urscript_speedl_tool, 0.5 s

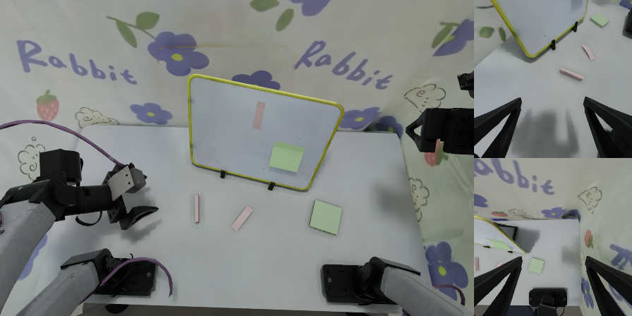R 358 393 200, 0 88 48, 100 2 -5, 90. L -232 601 135, 67 70 25, 46 -12 -88, 90. Camera 708, -1 93 36, 100 1 0

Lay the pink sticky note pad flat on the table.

speedl(in_tool([0.000, 0.000, 0.000, 0.00, 0.00, 0.00]), a=5) # right
rq_move(0) # right
speedl(in_tool([-0.038, 0.041, 0.087, -0.29, 0.12, 0.35]), a=5) # left
rq_move(0) # left
